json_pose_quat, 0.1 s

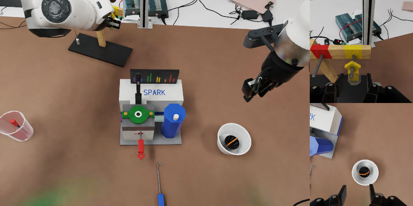R 345 -314 325, 0 0 -100, 37 -93 0, 46. L 706 141 246, 71 -23 -67, -31 -95 0, 46. Camera 12 5 848, 49 -5 -87, 1 -100 7
{"right": {"position": [0.345, -0.314, 0.325], "rotation": [0.001, -0.982, -0.188, -0.001], "gripper": 0.046}, "left": {"position": [0.706, 0.141, 0.246], "rotation": [0.062, 0.902, -0.145, 0.401], "gripper": 0.046}}

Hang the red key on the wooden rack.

{"left": {"position": [0.615, 0.175, 0.263], "rotation": [-0.037, 0.872, -0.303, 0.382]}}
